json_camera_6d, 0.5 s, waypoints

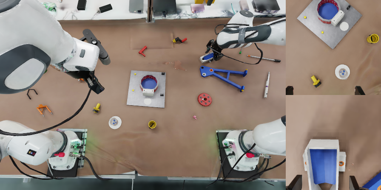R 481 -279 1025, -9 36 93, 36 88 -31, 70. L -180 -53 547, 12 25 96, 58 76 -27, 85. Camera 930, -3 -33 -94
{"right": {"position": [0.481, -0.279, 1.025], "rotation": [0.928, -0.307, 0.212, 0.361, 0.881, -0.305], "gripper": 0.070}, "left": {"position": [-0.180, -0.053, 0.547], "rotation": [0.803, -0.593, 0.057, 0.584, 0.764, -0.273], "gripper": 0.085}}

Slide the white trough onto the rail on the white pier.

{"right": {"position": [0.483, -0.278, 1.037], "rotation": [0.927, -0.323, 0.188, 0.368, 0.876, -0.311], "gripper": 0.071}, "left": {"position": [-0.180, -0.053, 0.547], "rotation": [0.803, -0.593, 0.058, 0.584, 0.764, -0.273], "gripper": 0.085}}
